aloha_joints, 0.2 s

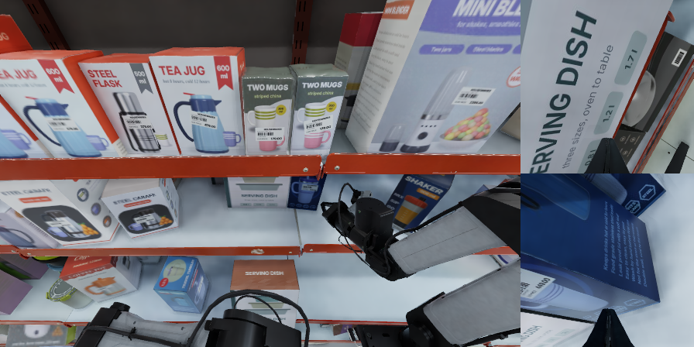R joints 22 88 11 58 3 56, 331 -189 411, 90 30 -32, -7 -63 -78, 0. L joints -98 161 61 12 -40 -27, 64 2 85, 63 -12 -76, -74 -38 -55, 0. Camera -76 12 883, 77 1 -64, 1 -100 -1
[-1.715, 2.801, 1.066, 0.204, -0.705, -0.479, 0.00, 0.385, 1.535, 0.189, 1.019, 0.061, 0.978, 0.00]

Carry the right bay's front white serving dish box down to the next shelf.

[-1.724, 2.845, 1.084, 0.188, -0.743, -0.479, 0.00, 0.379, 1.540, 0.210, 1.018, 0.056, 0.973, 0.00]
